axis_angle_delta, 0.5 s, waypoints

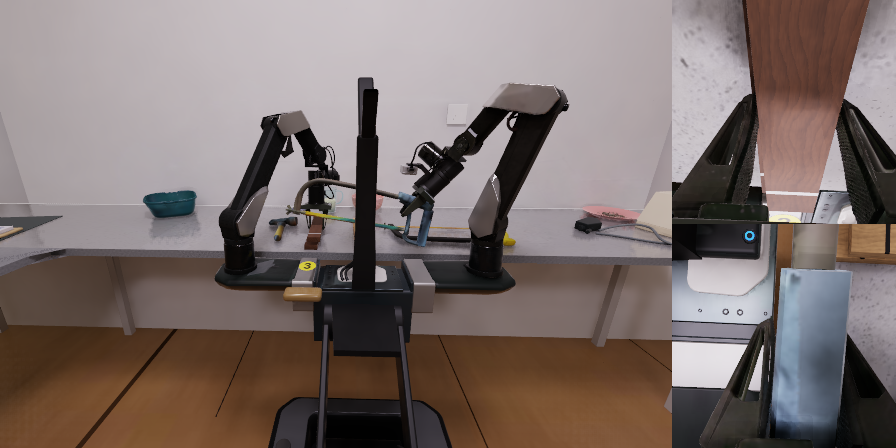R 92 -131 145, -1 68 -73, 100 1 -1, 25. L 271 147 38, -8 0 -100, 2 -100 0, 42. Camera -787 40 389, 95 3 -31, 4 -100 0

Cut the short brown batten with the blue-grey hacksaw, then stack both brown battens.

right rotation: 0.34 0.63 0.70 0.1; gripper: 0.0
left position: 0.8 0.8 -0.4; rotation: 0.62 0.52 -0.59 0.1; gripper: 0.0
